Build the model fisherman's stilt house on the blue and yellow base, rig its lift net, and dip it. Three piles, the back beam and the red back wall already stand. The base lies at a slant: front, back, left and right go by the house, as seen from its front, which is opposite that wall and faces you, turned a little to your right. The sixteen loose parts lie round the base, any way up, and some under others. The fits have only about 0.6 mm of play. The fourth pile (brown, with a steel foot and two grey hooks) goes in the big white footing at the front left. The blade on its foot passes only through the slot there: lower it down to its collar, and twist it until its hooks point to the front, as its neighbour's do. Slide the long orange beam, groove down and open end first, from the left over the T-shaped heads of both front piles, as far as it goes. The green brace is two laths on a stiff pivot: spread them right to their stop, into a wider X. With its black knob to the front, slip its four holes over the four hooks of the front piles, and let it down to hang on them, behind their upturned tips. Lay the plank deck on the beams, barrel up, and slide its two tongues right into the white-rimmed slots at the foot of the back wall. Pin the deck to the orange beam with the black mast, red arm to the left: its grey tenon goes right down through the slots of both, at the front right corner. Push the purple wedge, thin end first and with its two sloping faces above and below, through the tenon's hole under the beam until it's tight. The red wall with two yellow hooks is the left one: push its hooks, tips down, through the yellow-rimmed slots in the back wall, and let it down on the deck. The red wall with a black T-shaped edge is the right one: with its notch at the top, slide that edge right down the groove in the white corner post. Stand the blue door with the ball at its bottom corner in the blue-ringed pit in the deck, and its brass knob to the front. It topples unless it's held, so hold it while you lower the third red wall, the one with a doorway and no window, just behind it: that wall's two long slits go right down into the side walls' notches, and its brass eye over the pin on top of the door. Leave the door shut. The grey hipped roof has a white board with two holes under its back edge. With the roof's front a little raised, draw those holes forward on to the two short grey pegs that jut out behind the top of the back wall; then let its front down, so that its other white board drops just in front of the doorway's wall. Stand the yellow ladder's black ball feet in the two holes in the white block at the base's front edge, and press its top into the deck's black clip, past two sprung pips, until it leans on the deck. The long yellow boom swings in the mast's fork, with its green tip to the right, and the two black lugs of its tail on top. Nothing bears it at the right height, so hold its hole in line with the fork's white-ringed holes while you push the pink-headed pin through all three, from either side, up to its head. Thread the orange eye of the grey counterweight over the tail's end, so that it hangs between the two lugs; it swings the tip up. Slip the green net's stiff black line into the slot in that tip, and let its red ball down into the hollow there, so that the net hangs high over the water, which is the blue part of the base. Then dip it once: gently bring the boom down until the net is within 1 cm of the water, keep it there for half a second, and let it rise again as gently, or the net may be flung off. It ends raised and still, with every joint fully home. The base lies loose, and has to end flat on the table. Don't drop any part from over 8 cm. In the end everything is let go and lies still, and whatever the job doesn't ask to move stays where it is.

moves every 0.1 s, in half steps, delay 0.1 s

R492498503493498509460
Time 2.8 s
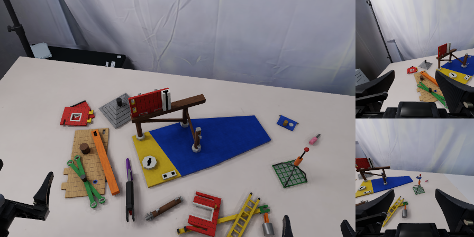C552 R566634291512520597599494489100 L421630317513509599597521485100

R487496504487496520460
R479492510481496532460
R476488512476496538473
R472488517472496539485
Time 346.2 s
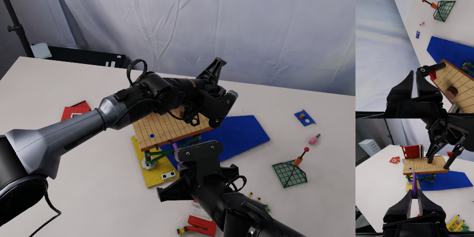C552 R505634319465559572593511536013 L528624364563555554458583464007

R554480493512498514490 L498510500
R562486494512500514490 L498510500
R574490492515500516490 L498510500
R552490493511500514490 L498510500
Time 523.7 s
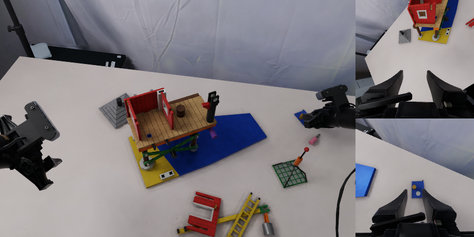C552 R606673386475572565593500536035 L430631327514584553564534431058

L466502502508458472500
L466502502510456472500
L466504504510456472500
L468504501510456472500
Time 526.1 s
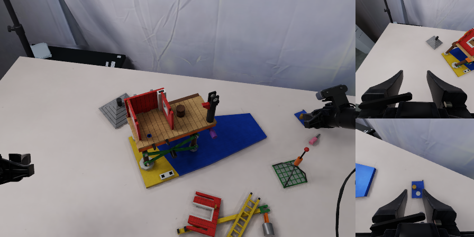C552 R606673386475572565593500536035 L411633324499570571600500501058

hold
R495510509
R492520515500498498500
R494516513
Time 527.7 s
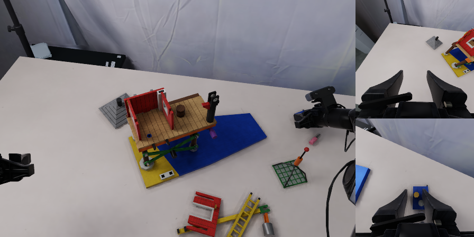C552 R603680392473572564592500539035 L411633324499570571600500501058

R505500503
R505500503
R505500503
hold
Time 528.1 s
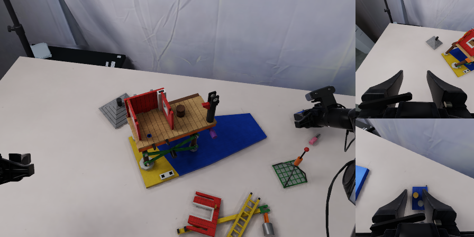C552 R603680392474572565592499538035 L411633324499570571600500501058

hold
hold
R500500500500498498465
R500500500500498498465
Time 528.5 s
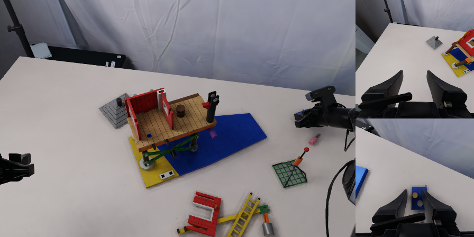C552 R603680392475572565593499538028 L411633324499570571600500501058

R500500500500498500479
R500500500500500500490
R500500498500500500490
R498500498500500500490
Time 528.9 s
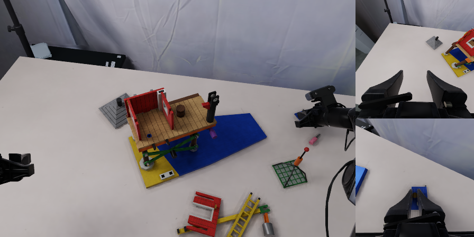C552 R604680392475572565592498538011 L411633324499570571600500501058

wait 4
R498472498
R495442497
R476418490496498503490
R457402485494498501490
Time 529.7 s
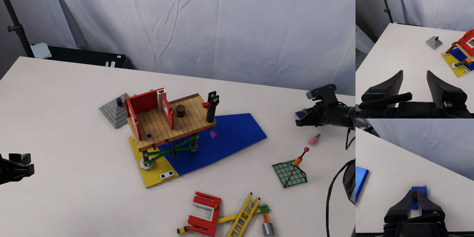C552 R604677392476572564593498537011 L411633324499570571600500501058

R429400475490498502490
R407404467486500502490
R396414459484500501490
R391420453484500501490
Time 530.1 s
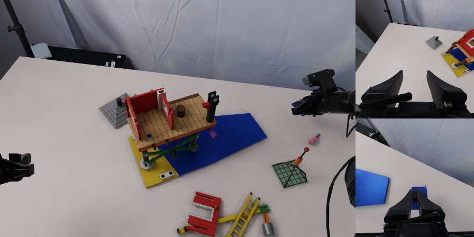C552 R592661388475576560593501537011 L411633324499570571600500501058

R405434455488502498490
R418446457489502498490
R428456459489502498490
R455470473494502499490
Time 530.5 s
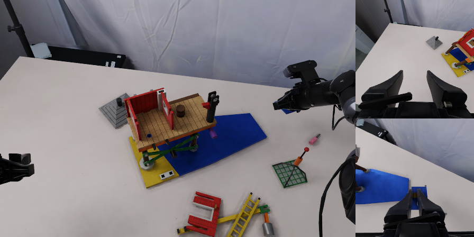C552 R576652382474580554593504538011 L411633324499570571600500501058

R457470471494502499490
R450470466493502497490
R440466457491502495490
R450472470495500497490
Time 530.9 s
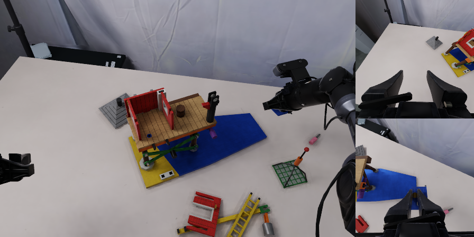C552 R567647376476583551593505536011 L411633324499570571600500501058

R452474465495502497490
R449476460493502497490
R442474455493504495490
R456476469495502497490
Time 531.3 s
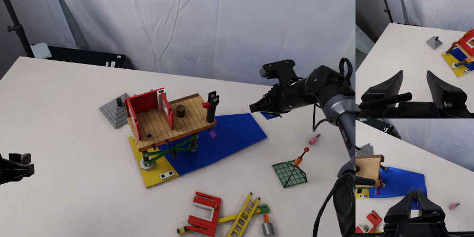C552 R558644370477585548593506535011 L411633324499570571600500501058

R454478465495502497490
R450480458495502495490
R443480449495504493490
R455484463497502494490
